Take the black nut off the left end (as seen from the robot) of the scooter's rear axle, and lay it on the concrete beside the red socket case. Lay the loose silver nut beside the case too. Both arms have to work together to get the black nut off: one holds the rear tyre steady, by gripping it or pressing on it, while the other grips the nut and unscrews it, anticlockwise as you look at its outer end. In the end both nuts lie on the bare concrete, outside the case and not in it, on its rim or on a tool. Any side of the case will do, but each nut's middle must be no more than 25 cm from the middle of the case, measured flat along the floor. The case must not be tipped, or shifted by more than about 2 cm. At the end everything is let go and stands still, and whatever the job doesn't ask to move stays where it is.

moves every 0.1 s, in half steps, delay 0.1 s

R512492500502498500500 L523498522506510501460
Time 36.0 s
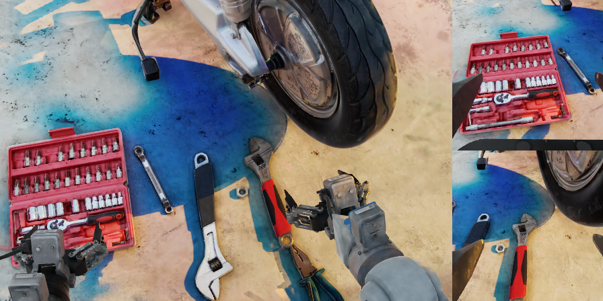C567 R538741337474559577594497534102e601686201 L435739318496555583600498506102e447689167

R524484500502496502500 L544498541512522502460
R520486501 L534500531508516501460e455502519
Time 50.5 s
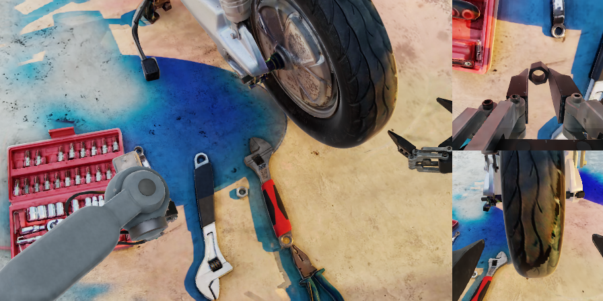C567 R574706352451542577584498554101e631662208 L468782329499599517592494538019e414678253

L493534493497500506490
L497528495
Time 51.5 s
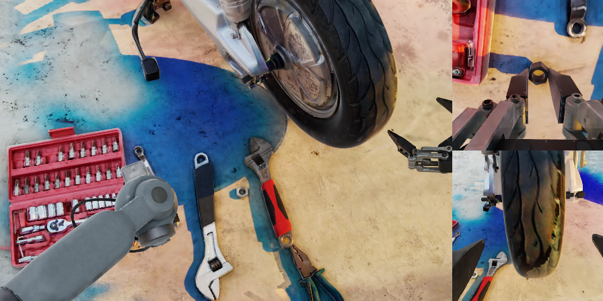C567 R573705352451542577584499554101e631662208 L467793328496599516592498538019e419680255

L501502496500500500514
L499502496500500500505
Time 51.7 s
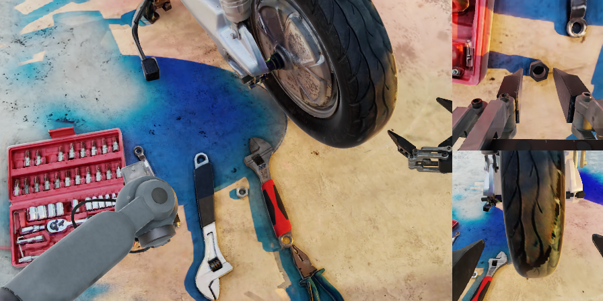C567 R573705352451542577584499554101e631662208 L467793328496599516592498538031e419680255

L499502496
L498504498
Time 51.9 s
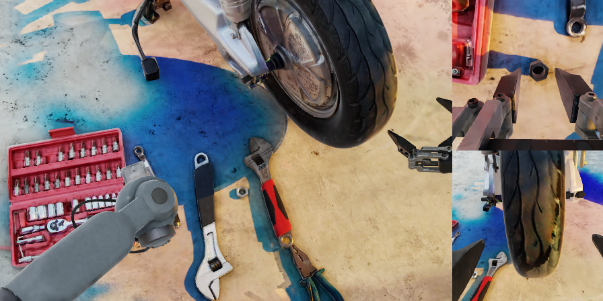C567 R573705352451542577584498554101e631662208 L467793328496599516592498538034e419680255

hold
hold
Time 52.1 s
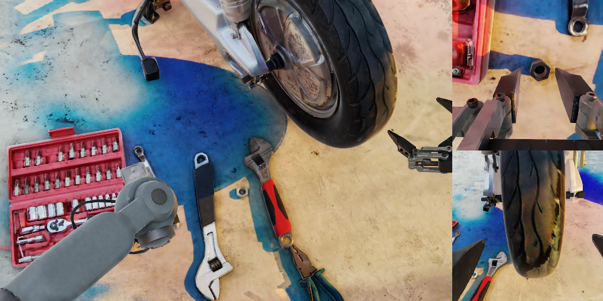C567 R573705352451542577584498554101e631662208 L467793328496599516592498538034e419680255

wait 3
L502470500502506500500
L504440501506512501500
L519422511514524500540
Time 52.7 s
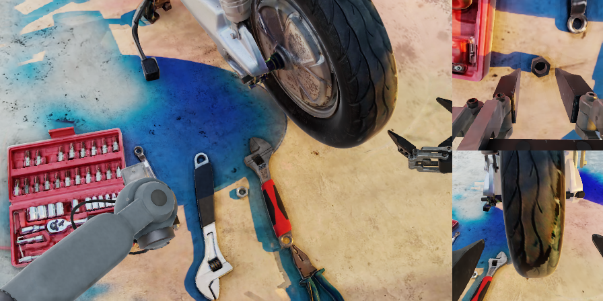C567 R573705352451542577584498554101e631662208 L467792327496599516593498537034e418680254

L537420520520534499540
L557440523518534499540
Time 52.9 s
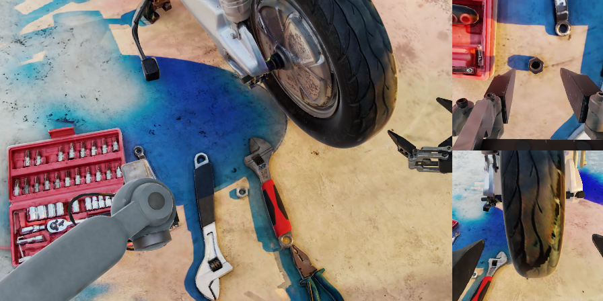C567 R573705352451542577584498554101e631662208 L469783329497597522596497527053e413677253

L567460526518532499528
L550478520512522498516
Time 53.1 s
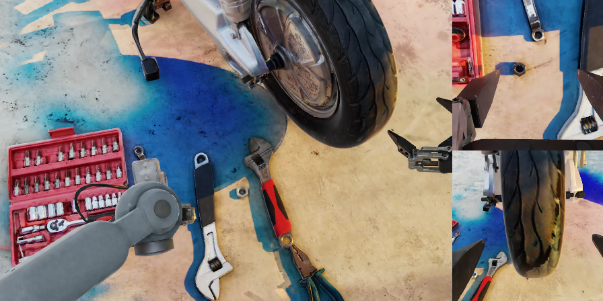C567 R573705352451542577584498554101e631662208 L475777331500596529599495515079e411676254

L550492518512522500507
L557496527516526500500
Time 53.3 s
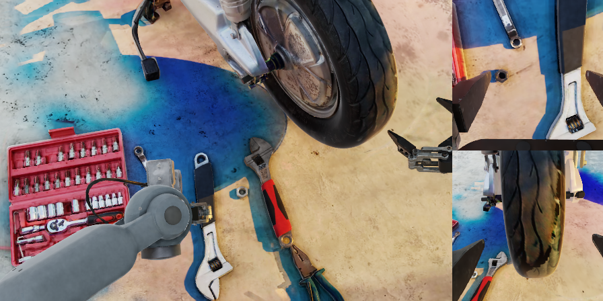C567 R573705352451542577584498554101e631662208 L480776333503594533600494507089e412676255

L552500518510522500500
L545504521510522502500
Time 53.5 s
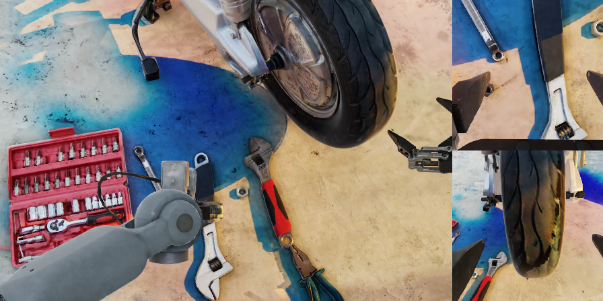C567 R573705352451542577584499554101e631662208 L485775335506593537600493500090e414676256

L554506531516526500500
L548506519512522500500
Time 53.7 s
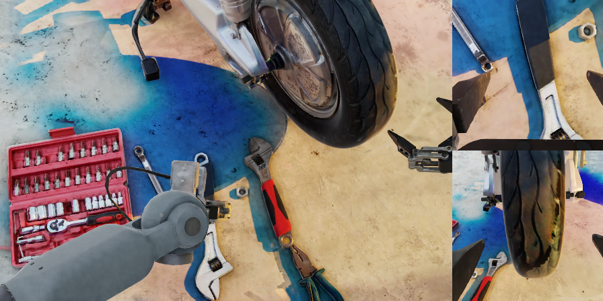C567 R573705352451542577584499554101e631662208 L491776338510590541599494489090e416676258

L538512518510520502500
L541512524512520502500
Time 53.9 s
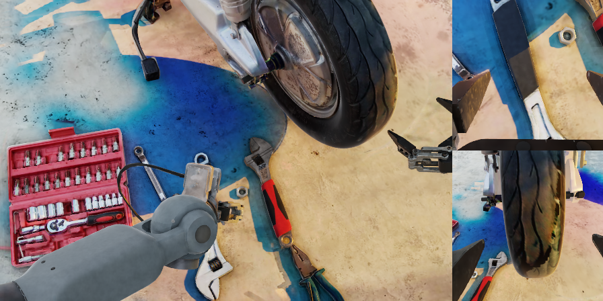C567 R573705352451542577584499554101e631662208 L497776339514589544598494481090e418676260

L543512521512518500500
L522508514508512501500
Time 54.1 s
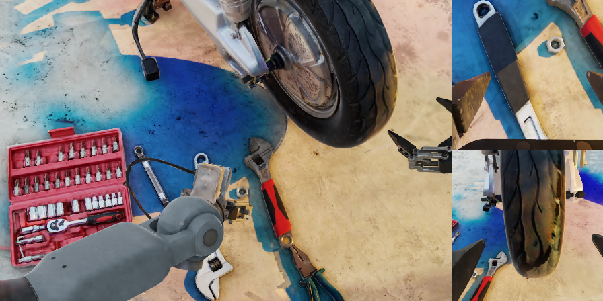C567 R573705352451542577584499554101e631662208 L502777341517587547596495474090e420676262

L509514509506508501500
L510518512506508501500
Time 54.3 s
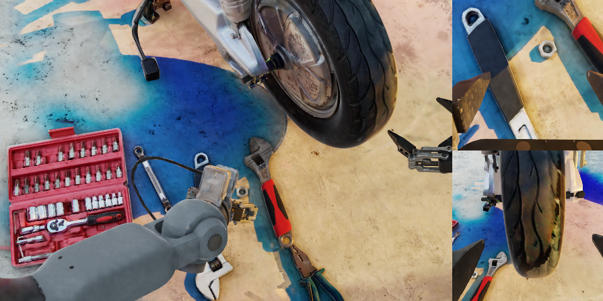C567 R573705352451542577584499554101e631662208 L504779342519585548595496470090e422676263

L509522507504508501500
L507516505504508501500
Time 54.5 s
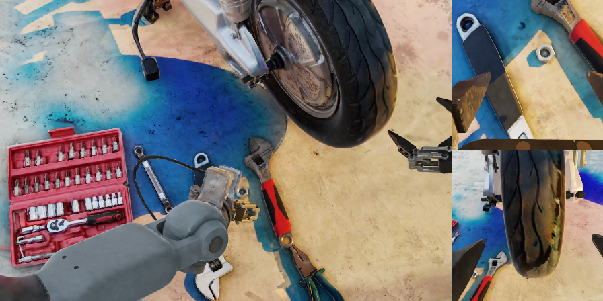C567 R573705352451542577584499554101e631662208 L505780343520585549595496468090e422676263

L503514505504506503500
L505512505504504501500
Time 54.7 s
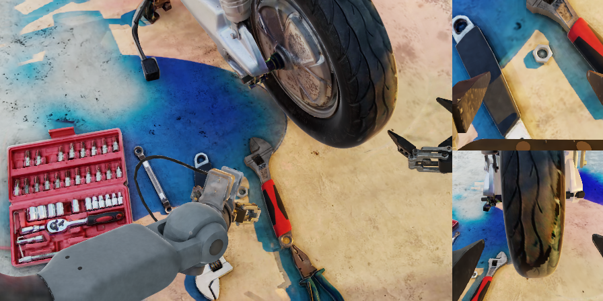C567 R573705352451542577584499554101e631662208 L506782343522584550593497464090e424677264

L507512507504504501500
L503514505502506500500
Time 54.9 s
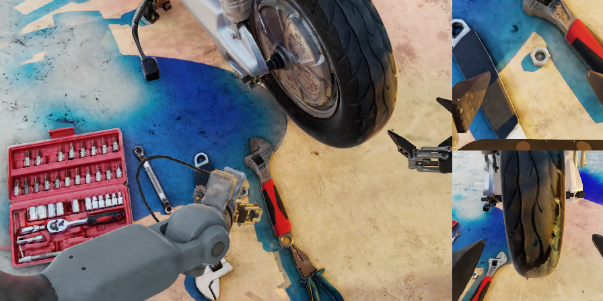C567 R573705352451542577584499554101e631662208 L507783344523583551593497463090e425677264

L506512501
L500506502
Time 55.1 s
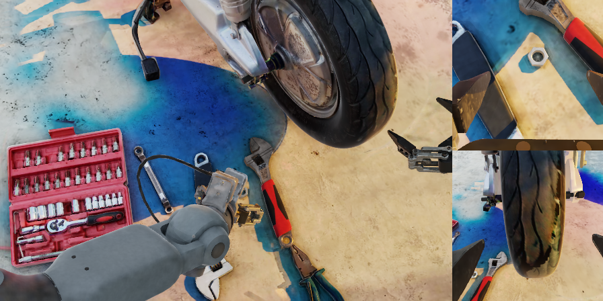C567 R573705352451542577584499554101e631662208 L508784344524583551592497461090e425677264

hold
hold
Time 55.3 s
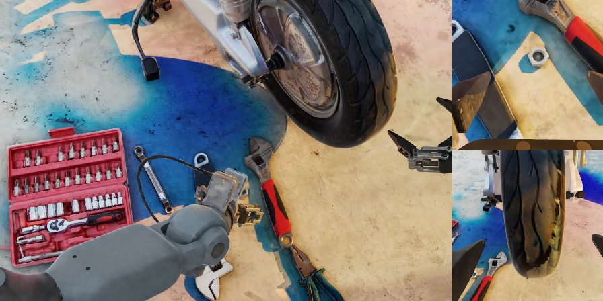C567 R573705352451542577584499554101e631662208 L508785344524583551592498461090e426677264

hold
L501504506500514502460
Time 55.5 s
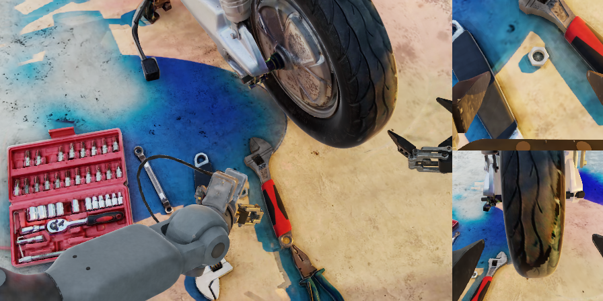C567 R573705352451542577584499554101e631662208 L508785344524583551592498461090e426677264

L502510510500528502460
L493512517499534504460
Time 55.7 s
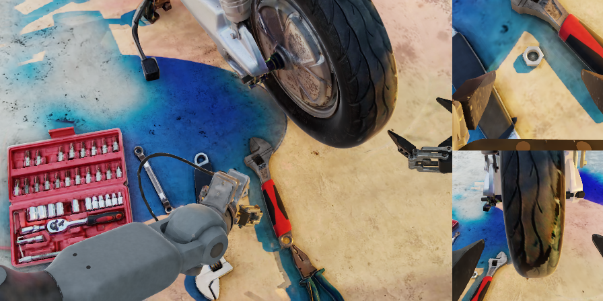C567 R573705352451542577584499554101e631662208 L509785344526583549590497457081e426677265

L491516519499534504479
L493516517499532504491
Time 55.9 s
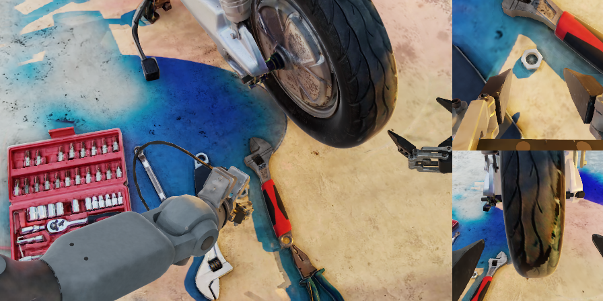C567 R573705352451542577584499554101e631662208 L510787345533583544582497443047e426673269

L493516517497532506500
L495514517497532506500
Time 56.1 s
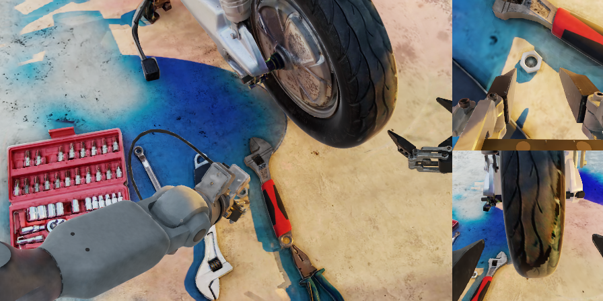C567 R573705352451542577584499554101e631662208 L510789346538584539575497433042e427671272

L495514519499532504500e525490520
L495518517499528504500e528500512
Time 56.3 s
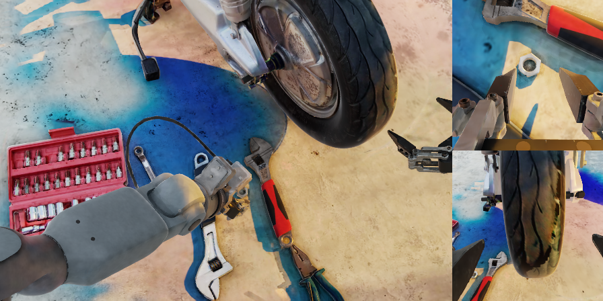C567 R573705352451542577584499554101e631662208 L511790347541585533566498425042e430669275

L496520516500522502500
L502520512500512502500
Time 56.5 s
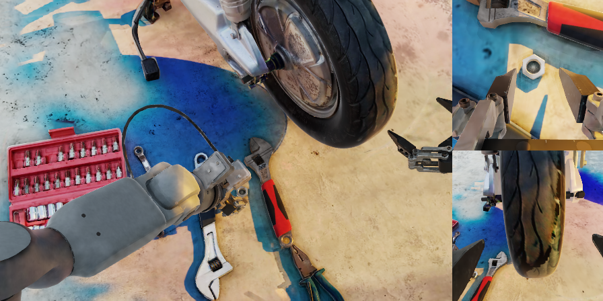C567 R573705352451542577584499554101e631662208 L511791348543585529559498420042e432669276

L496520512
L499510508
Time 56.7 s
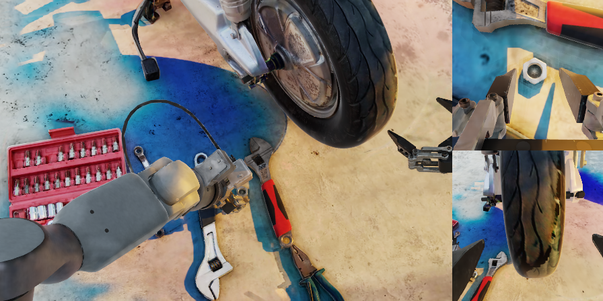C567 R573705352451542577584499554101e631662208 L512793350544585527555498416042e436669277

L498506500
L496504499500500500460
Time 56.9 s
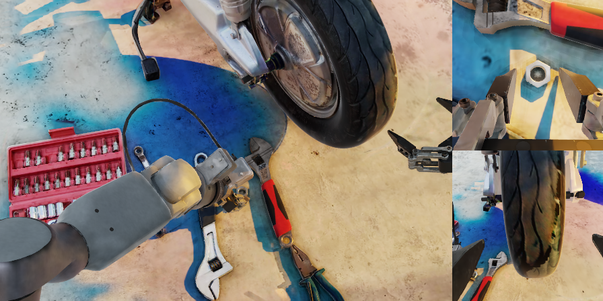C567 R573705352451542577584499554101e631662208 L512794350544586527555498416042e437670277

L498502498500500500460
L500502498500500500471
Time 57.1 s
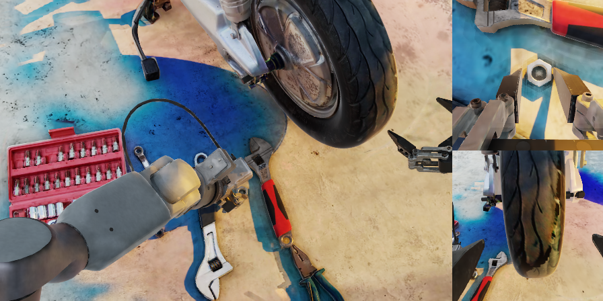C567 R573705352451542577584499554101e631662208 L512794350544586527555498416027e437670277

L500500500500500500479
L498500500500500500479
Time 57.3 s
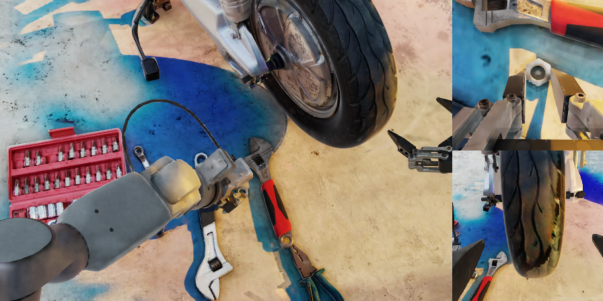C567 R573705352451542577584499554101e631662208 L512794350544586527555498416023e437670277

L498500500500500500479
L500482500
L500462500
L503440507
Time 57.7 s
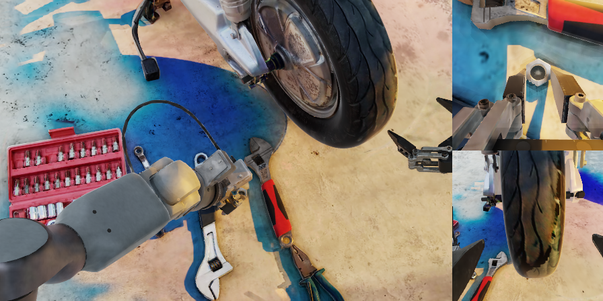C567 R573705352451542577584499554101e631662208 L511793349543586527555498416023e435669277

L509428507e454480497
L509452505e471492493
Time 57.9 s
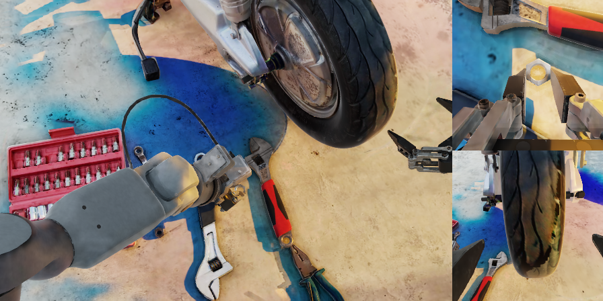C567 R573705352451542577584499554101e631662208 L511788349543586527555498416023e431667278

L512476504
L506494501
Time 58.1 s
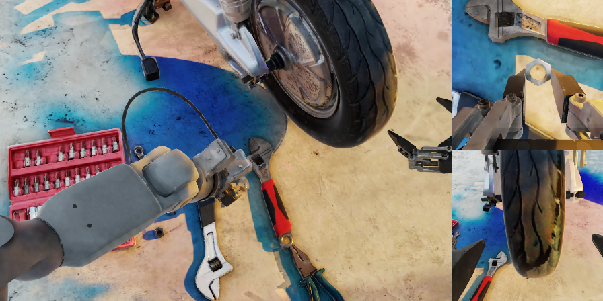C567 R573705352451542577584499554101e631662208 L512784350544586527555498416023e429666277

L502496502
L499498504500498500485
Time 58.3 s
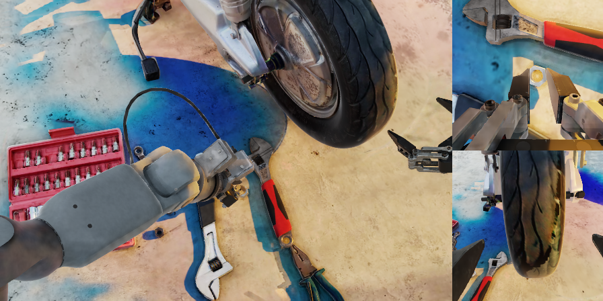C567 R573705352451542577584499554101e631662208 L512783350544586527555498416008e429666277

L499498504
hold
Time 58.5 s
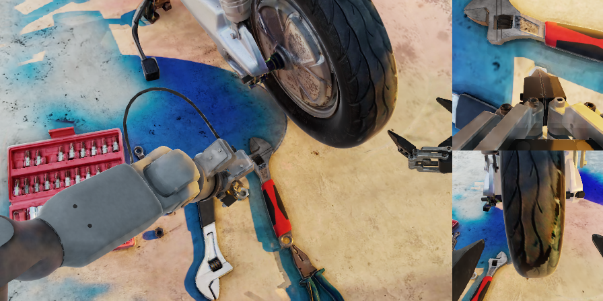C567 R573705352451542577584499554101e631662208 L512783350544586527555498416000e429666277

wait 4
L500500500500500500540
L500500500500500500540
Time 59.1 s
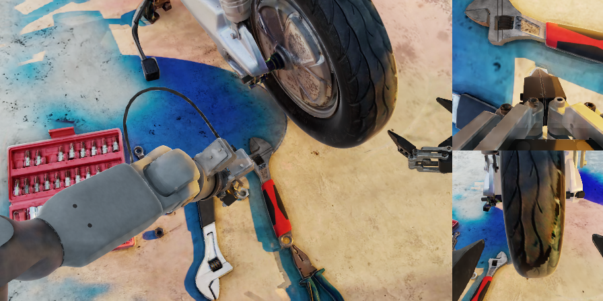C567 R573705352451542577584499554101e631662208 L512783350544586527555498417004e429666277

L500500500500500500537
L500500500500500500518
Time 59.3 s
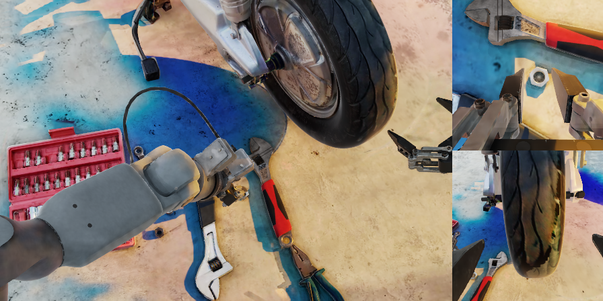C567 R573705352451542577584499554101e631662208 L512783350544586527555498417033e429666277

L500500500500500500506
hold
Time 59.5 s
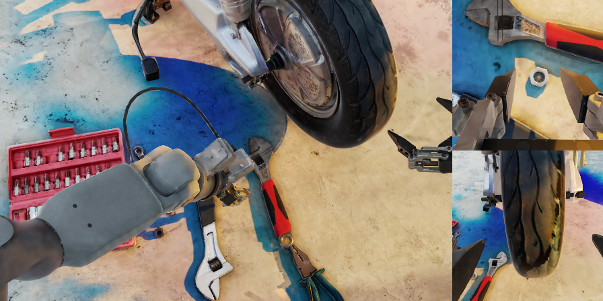C567 R573705352451542577584499554101e631662208 L512783350544586527555498417043e429666277

hold
hold
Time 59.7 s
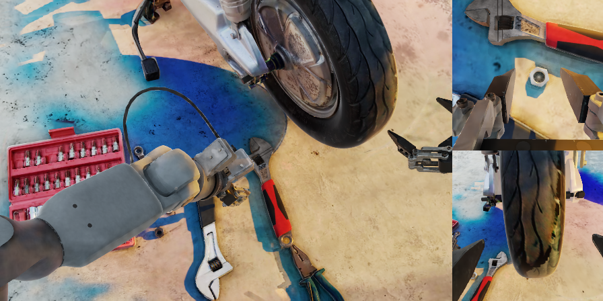C567 R573705352451542577584499554101e631662208 L512783350544586527555498417044e429666277

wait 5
L500512498497492504500
L499522496495484507500
L505530491493478507500
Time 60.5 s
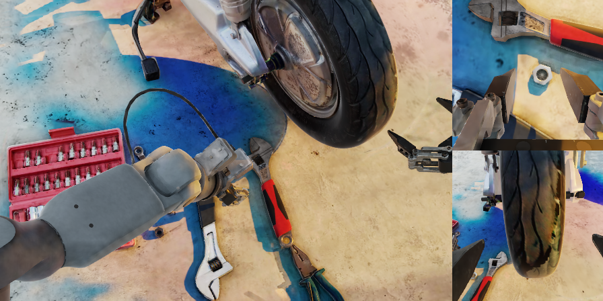C567 R573705352451542577584499554101e631662208 L511785350541587528559498419044e430667277

L505530493493478507500
L505524495495484505500
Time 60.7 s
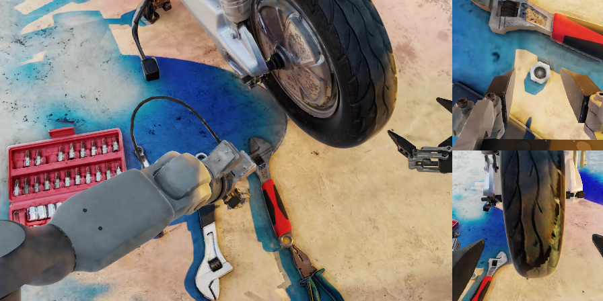C567 R573705352451542577584499554101e631662208 L512788350536589529565498424044e432669276

L502520498497490504500
L500518500498494502500
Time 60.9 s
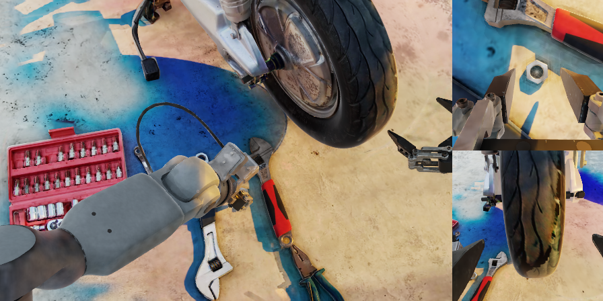C567 R573705352451542577584499554101e631662208 L512790349533590529569498427044e435671275

L500516500498494502500
L500514500
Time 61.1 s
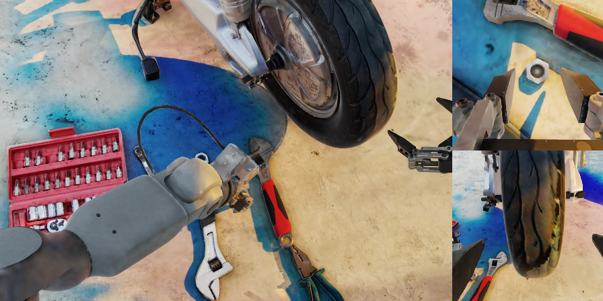C567 R573705352451542577584499554101e631662208 L512791349532590529570498428044e436672275

L502514500
L500516500e515496508
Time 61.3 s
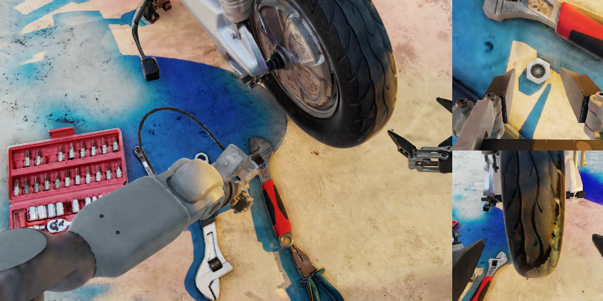C567 R573705352451542577584499554101e631662208 L512793349531590529571498430044e437673275

L500512500e511494510
L498504502
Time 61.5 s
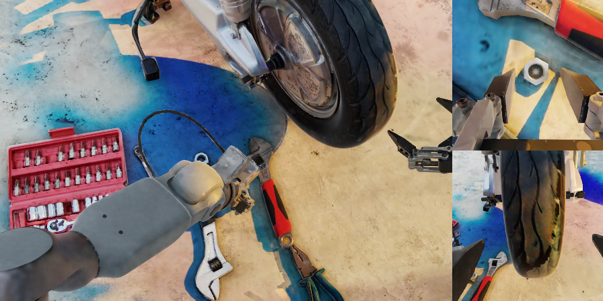C567 R573705352451542577584499554101e631662208 L512794349532590529572497430044e439673275

hold
L498500502500500502460
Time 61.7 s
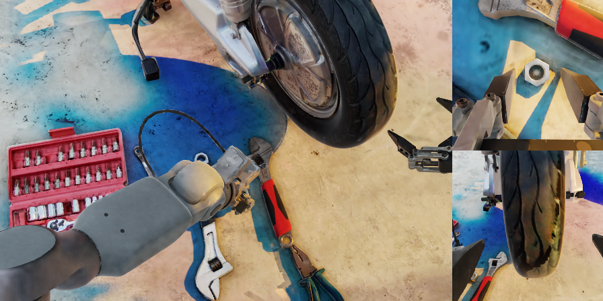C567 R573705352451542577584499554101e631662208 L512795349532590529571498430044e439672276

L498500502500500502460
L496502501502500502467
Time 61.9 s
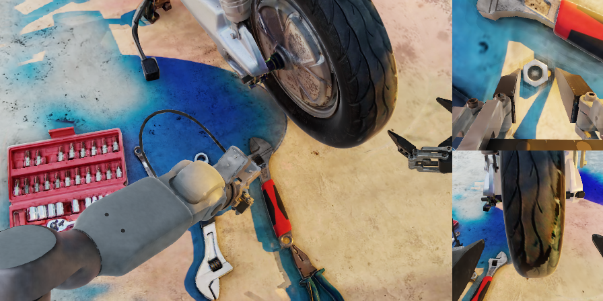C567 R573705352451542577584499554101e631662208 L513794349532590529571497430034e439672276

L496502501500500500479
L496500499500500500479
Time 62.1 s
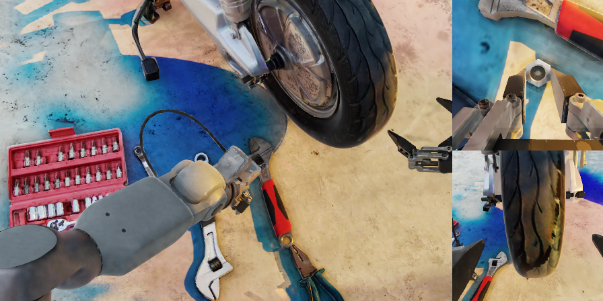C567 R573705352451542577584499554101e631662208 L513794349531590529571498430023e440672276

L498500500500500500479
hold
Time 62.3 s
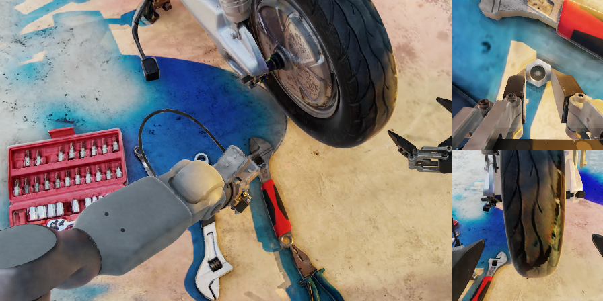C567 R573705352451542577584499554101e631662208 L512794349531590529571498430023e439672276

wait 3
L500482498
L500462498
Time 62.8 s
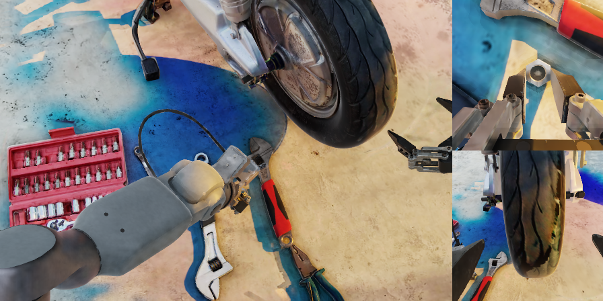C567 R573705352451542577584499554101e631662208 L512794349531590529571498430023e439672276

L496432497500496498490
L493414495500494498490
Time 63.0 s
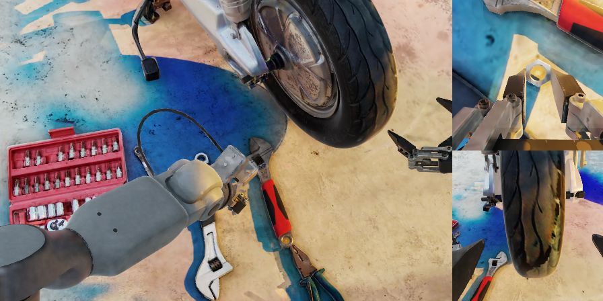C567 R573705352451542577584499554101e631662208 L510791348530591529572499431023e435671275

L479426479501494496490
L472444469503494496490
